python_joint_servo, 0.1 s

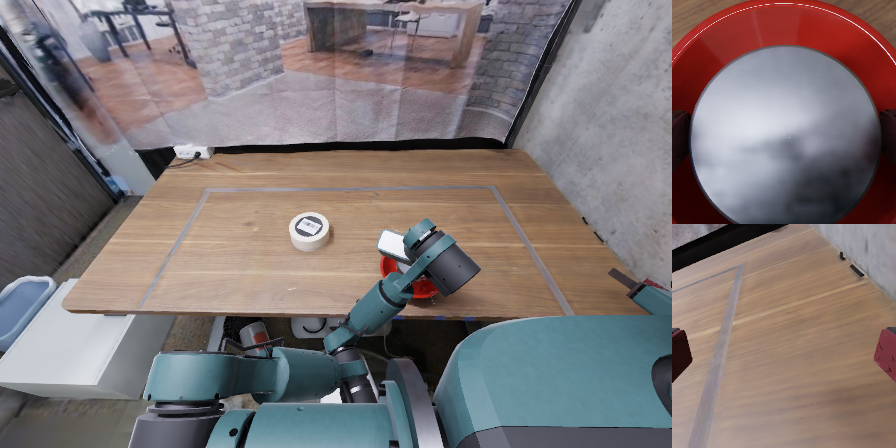R joints 74 -97 73 142 -21 -47 -155, 325 -410 88, 94 2 -35, -9 -95 -31, 86. L joints -115 -119 157 -118 21 126 -28, 375 69 80, 42 -23 -88, -46 -89 1, 84. Camera 0 247 624, 68 2 -73, 1 -100 -2
right.servo_j([1.297, -1.688, 1.271, 2.472, -0.361, -0.816, -2.713])
right.gripper.move(0.086)
left.servo_j([-2.014, -2.075, 2.747, -2.060, 0.359, 2.202, -0.483])
left.gripper.move(0.084)

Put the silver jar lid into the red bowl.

right.servo_j([1.300, -1.683, 1.275, 2.475, -0.357, -0.819, -2.711])
left.servo_j([-1.969, -2.064, 2.749, -2.057, 0.393, 2.165, -0.453])
left.gripper.move(0.073)
